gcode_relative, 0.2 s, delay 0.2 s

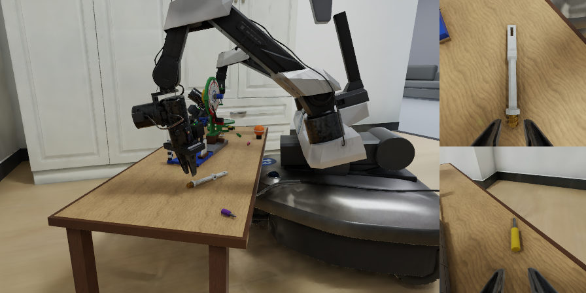R 478 -118 340, 42 56 -71, 79 -61 -1, 25. L 306 374 351, -13 -19 -97, -86 51 1, 24. Camera 76 1048 600, 21 -95 -25, -98 -21 0

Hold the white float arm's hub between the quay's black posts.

T1 G91 G1 X0.0 Y0.0 Z0.0 A0.0 B0.0 C0.0 S26.1
T2 G91 G1 X-2.8 Y-3.6 Z-8.5 A0.0 B0.0 C0.0 S24.2
